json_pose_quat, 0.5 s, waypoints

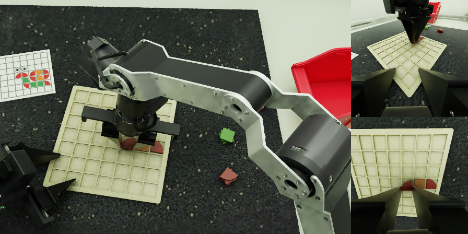R 284 13 23, -4 9 -99, -19 -98 -8, 23. L 236 131 14, 46 -67 -58, -84 -54 -5, 54. Camera 9 3 691, 44 -11 -89, -5 -99 10
{"right": {"position": [0.284, 0.013, 0.023], "rotation": [0.043, -0.994, 0.092, 0.027], "gripper": 0.023}, "left": {"position": [0.236, 0.131, 0.014], "rotation": [0.200, 0.777, -0.434, 0.410], "gripper": 0.054}}

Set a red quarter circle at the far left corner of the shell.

{"right": {"position": [0.284, 0.009, 0.020], "rotation": [0.045, -0.994, 0.091, 0.028], "gripper": 0.016}, "left": {"position": [0.222, 0.145, -0.008], "rotation": [0.184, 0.809, -0.425, 0.362], "gripper": 0.052}}
